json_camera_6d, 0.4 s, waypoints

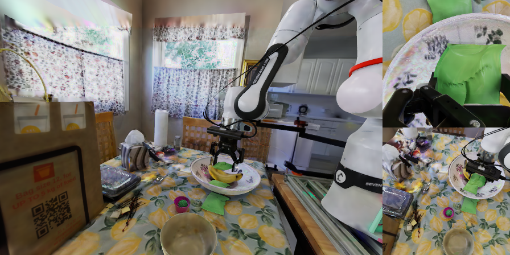R 142 175 671, -15 98 11, -82 -18 54, 81. Camera 414, 8 -98 -20
{"arm": {"position": [0.142, 0.175, 0.671], "rotation": [-0.555, 0.005, -0.832, -0.818, -0.184, 0.544], "gripper": 0.081}}

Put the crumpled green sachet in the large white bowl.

{"arm": {"position": [0.123, 0.215, 0.716], "rotation": [-0.604, -0.025, -0.797, -0.779, -0.191, 0.597], "gripper": 0.041}}
